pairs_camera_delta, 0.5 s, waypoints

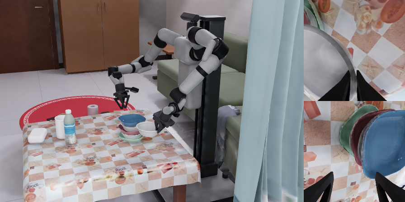R -167 34 1980, 17 98 -5, 41 -12 -91, 59. L 32 154 1740, -34 76 56, 68 60 -41, 8. Camera 873, 0 -94 -34

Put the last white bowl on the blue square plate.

R: position x=-5 y=-4 z=+6 rotation rx=+0.2 ry=-0.3 rz=-0.1 grip=+1 | L: position x=-2 y=-30 z=-1 rotation rx=+0.5 ry=+0.1 rz=-0.7 grip=-8
